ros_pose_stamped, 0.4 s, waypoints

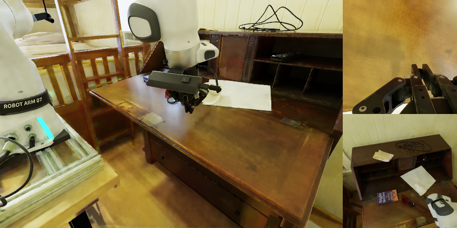R 360 -324 41, 26 7 -96, -24 97 0, 12. Camera -37 -623 299, 63 61 -49, 68 -73 -3
pose: {position: {x: 0.3598, y: -0.3239, z: 0.0412}, orientation: {x: -0.122, y: 0.983, z: 0.017, w: 0.134}}
gripper: {position: 0.0124}

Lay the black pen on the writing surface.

pose: {position: {x: 0.3410, y: -0.2355, z: 0.0472}, orientation: {x: -0.358, y: 0.926, z: 0.044, w: 0.109}}
gripper: {position: 0.0000}
